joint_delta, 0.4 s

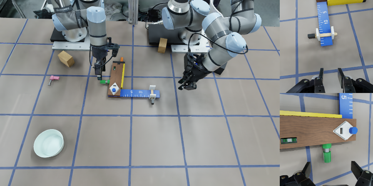R joints 107 -88 149 -174 -98 -71, 349 -161 59, 38 -2 -92, 92 -5 38, 87. L joints -75 -92 -128 -57 67 114, 431 239 104, 0 -41 -91, -99 11 -5, 34. Camera 891 -2 803, -51 5 -86, 1 100 5

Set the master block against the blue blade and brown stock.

R500500500500500500501 L647551486399577725500
